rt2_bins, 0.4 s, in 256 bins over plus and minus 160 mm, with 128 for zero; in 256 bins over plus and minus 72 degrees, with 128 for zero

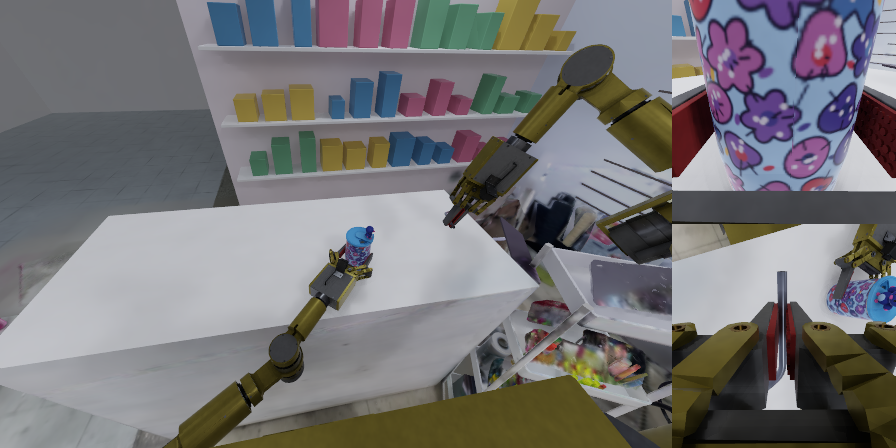R 453 -375 1226, -1 38 -93, 30 88 36, 5. L 529 -169 1062, 76 -65 -3, -65 -76 1, 74. Base. Head -10 42. Camera 60 -10 1590, 75 -13 -65, -16 -99 2

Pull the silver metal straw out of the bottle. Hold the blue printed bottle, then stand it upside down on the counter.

0 124 79 48 99 125 144 255 128 128 128 128 128 128 150 128 128 128 128 128
